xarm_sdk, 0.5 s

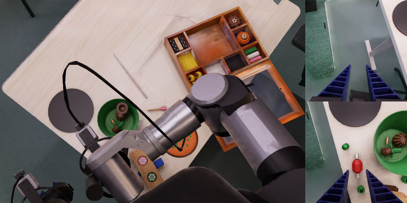R 327 22 38, 38 4 -92, 11 -99 1, 39. L 328 200 49, 58 5 -81, 13 -99 3, 35. Camera 136 -16 1105, 23 -14 -96, -54 -84 0
right.set_servo_cartesian([327.0, 21.6, 38.4, 179.6, -22.7, 6.6])
right.set_gripper_position(322)
left.set_servo_cartesian([327.6, 199.8, 49.2, 178.2, -35.8, 8.4])
left.set_gripper_position(288)

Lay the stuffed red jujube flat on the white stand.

right.set_servo_cartesian([332.6, 22.1, 22.1, 179.7, -22.4, 5.9])
right.set_gripper_position(321)
left.set_servo_cartesian([327.6, 199.9, 49.2, 178.2, -35.7, 8.4])
left.set_gripper_position(287)
